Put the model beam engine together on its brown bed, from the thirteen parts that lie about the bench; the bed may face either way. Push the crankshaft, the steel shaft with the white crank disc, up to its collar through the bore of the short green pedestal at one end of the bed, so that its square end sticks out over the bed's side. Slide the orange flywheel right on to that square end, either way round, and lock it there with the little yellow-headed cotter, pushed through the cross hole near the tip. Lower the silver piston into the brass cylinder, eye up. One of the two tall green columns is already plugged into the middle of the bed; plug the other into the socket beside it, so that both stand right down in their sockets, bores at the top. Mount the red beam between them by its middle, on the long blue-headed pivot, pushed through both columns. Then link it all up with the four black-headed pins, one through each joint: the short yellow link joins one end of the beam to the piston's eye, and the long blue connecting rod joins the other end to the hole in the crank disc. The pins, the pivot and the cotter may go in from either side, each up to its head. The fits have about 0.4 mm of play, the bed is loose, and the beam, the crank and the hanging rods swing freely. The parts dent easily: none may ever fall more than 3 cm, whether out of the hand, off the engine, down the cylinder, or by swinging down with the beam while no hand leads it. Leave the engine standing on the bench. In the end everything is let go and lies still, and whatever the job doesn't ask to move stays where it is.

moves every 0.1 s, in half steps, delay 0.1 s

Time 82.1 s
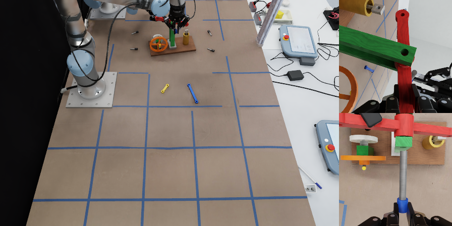C559 R511703498499600504598501518016 L496703525566520428534406505020

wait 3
R500506500504500500490
R500512502508500502490
R500526504518502504490
R500538506526502504490
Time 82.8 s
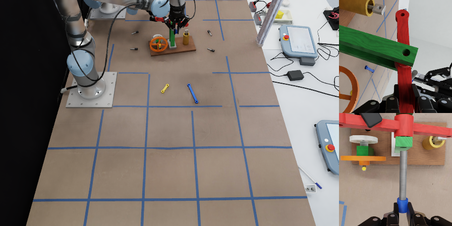C559 R511704498498600505598501518016 L495704525566520428534406505020

R500548508530502506490
R498554510534500506490
R498548508530500506490
R498540508524500504490
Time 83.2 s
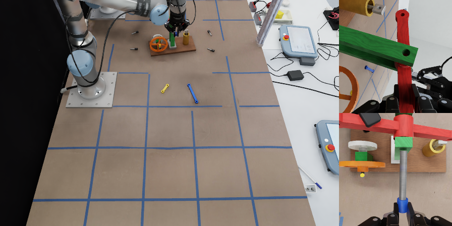C559 R511709499496599517599501517016 L496704525566520428534406505020

R500526508516500502490
R500516510510500502490
R500510510
R500508508
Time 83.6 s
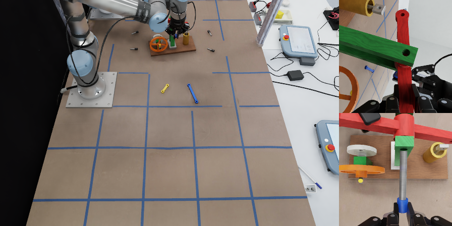C559 R511712500495597524598501517016 L496704525566520428534406505020

R500508506
R498508504
R498508504
R498506504
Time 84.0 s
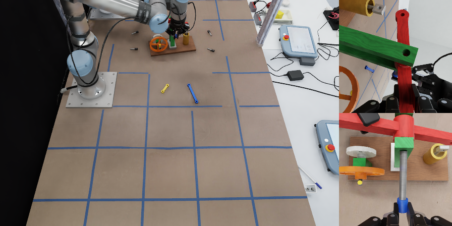C559 R511713501495597525598501517016 L496704525566520428534406505020

R500496502488500498490
R500486500476500496490
R500470500460500492490
R502456502446500491490
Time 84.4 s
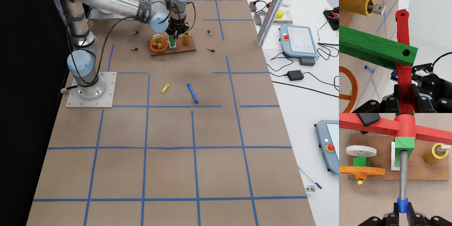C559 R511713501495598521598501517016 L496704525566520428534406505020

R500462504456500490490
R502470504468500492490
R502480502482500496490
R502490502490500498490
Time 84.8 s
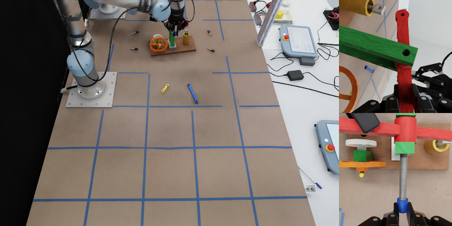C559 R510709501499600502599501517015 L496704525566520428534406505020

R502494502
hold
hold
hold
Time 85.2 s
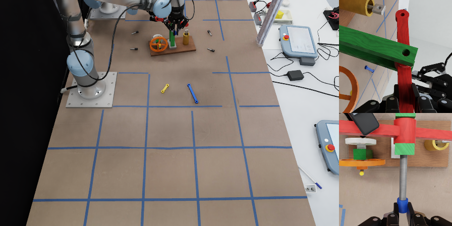C559 R511708502499600500599501517015 L496704525566520428534406505020

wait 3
R500500498498500500490
R498498498496500498490
R498496498494500498490
R498494498492500498490
R500494502
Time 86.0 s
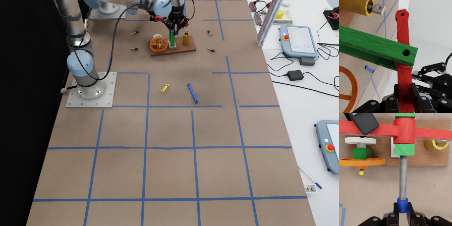C559 R511708501499600498599501517015 L496704525566520428534406505020

R502496504496498500490
R502498506
R500500506
R498502506502500500490
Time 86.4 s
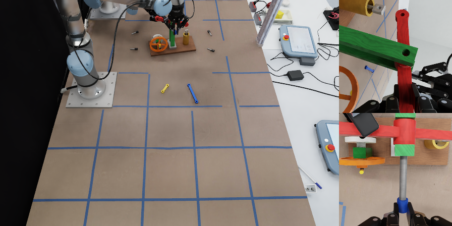C559 R511707502500600496598501517016 L496704525566520428534406505020

R496502506504502500490
R496502504
R496500504502504500490
R496498504
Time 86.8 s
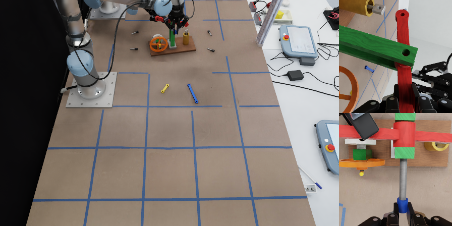C559 R511708503499600497598501517016 L496704525566520428534406505020

R496496504496504500490
R496496504
R498496502
R500498502498498500490
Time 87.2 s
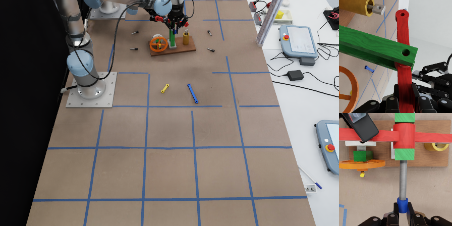C559 R510707503499600497599501516016 L496704525566520428534406505020

hold
hold
hold
hold
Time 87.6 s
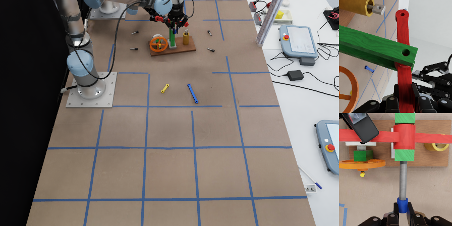C559 R510707503499600496599501516016 L496704525566520428534406505020

hold
hold
L500500500494500498490
L500502502488502498490
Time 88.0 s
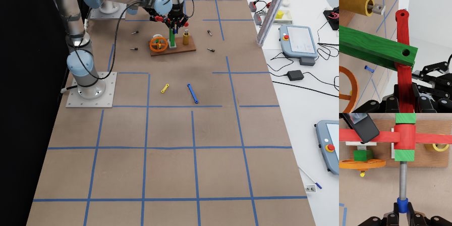C559 R510707503499600496599501517016 L496703525566520428534406505020

L498502502482502496490
L498504504478502496490
R500500502 L498502502482502496490
R500500504 L500502502488502498490
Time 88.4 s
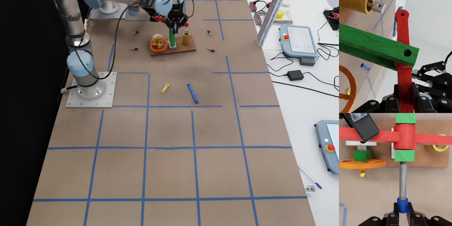C559 R510707503499600496599501517016 L495704525566514426532406511020

R500500506 L500502502492502498490
R500500506
R500500506 L500500500
R500500506
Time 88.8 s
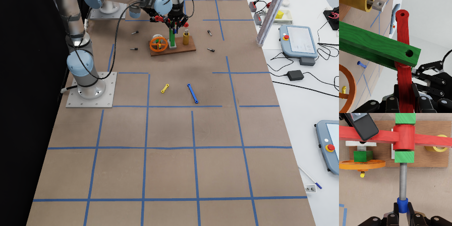C559 R510707504499600496599501517016 L495704526566511425532406514020

R500500504 L500498500
L500498500
R500500504 L500496500
L502496500
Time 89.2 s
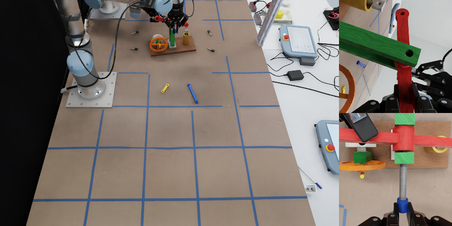C559 R510707504499600496599501517016 L495704526565510425532406515020

L502496500
L502496500
L500496500
R498500500 L498494500
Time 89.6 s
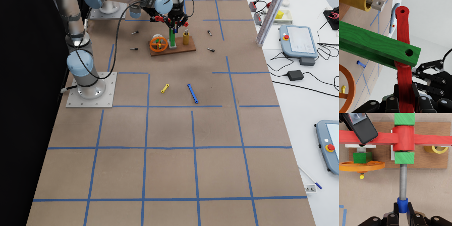C559 R510707504499600496599501517015 L495704525565510425532406515020

L498494500
R498500502 L498496500
L500496500
L502498500502498502490
L502498500506498502490
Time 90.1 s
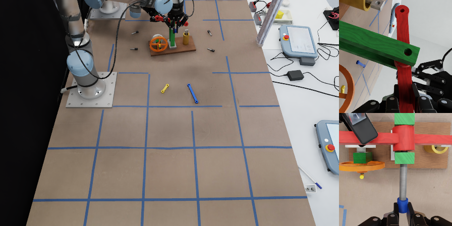C559 R510707505500600496599501517015 L495703526565510425532406515020

L502498498508500502490
R498502502 L500500498510500502490
L500500498512500502490
R498502502 L498500498512500502490
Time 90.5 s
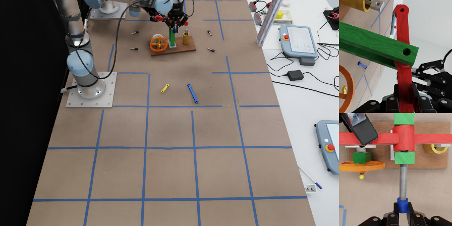C559 R510707505500600496599501517015 L496703525566513426532406512020

R498502502 L498500498512500502490
L498500498510500502490
L500500498508500500490
hold
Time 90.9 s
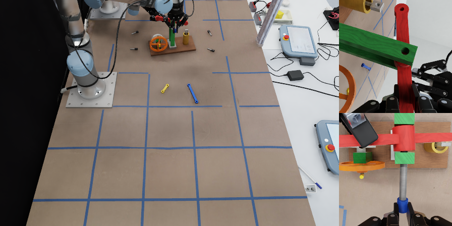C559 R510707505500600496599501517015 L495703525565517426533406508020

hold
hold
hold
hold
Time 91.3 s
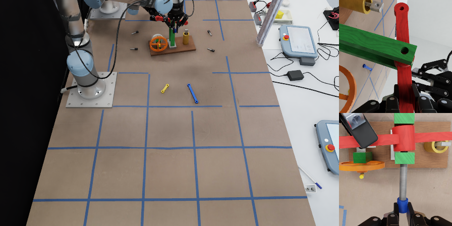C559 R510707505500600496599501517015 L496703525565518427533406506020

R498500498
R500500494
R500500490
R500500488
R500500488
R500500490
R500500492
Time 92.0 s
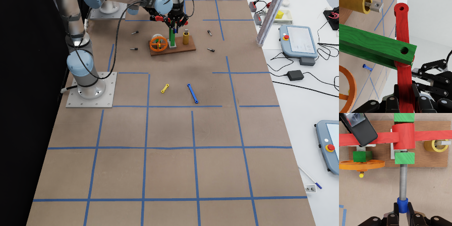C559 R510707504499600496599501517015 L495703525566518427533406506020

R498500494
R498500496
hold
hold
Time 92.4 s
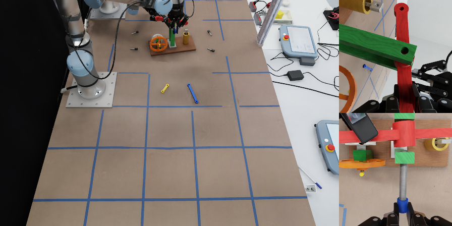C559 R510707504499600496599501517015 L495703525566518427533406506020

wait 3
L498500502496502500490
R500500504 L498502504492506498490
R500500504 L498504506486510496490
R500500506 L498506510480516496490
R500500506 L498506510480516496490
